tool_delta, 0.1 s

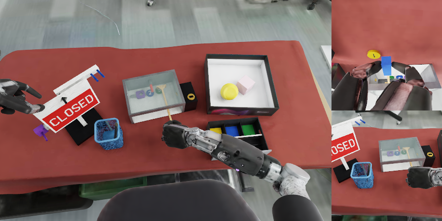R 28 721 279, -12 82 56, -98 -2 -19, 18, tips 19 17 141, 20 61 144, 4 36 88, -12 31 84, -31 31 83. L -341 500 289, 61 75 24, -51 14 85, 31, tips 14 17 140, 13 71 146, 15 37 84, 30 31 80, 47 27 75. Camera 766, -1 89 46, 100 1 0

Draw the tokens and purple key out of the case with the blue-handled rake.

R482511519500501501482t500500500i500500500 L500500500500500500504t500501500i500500500
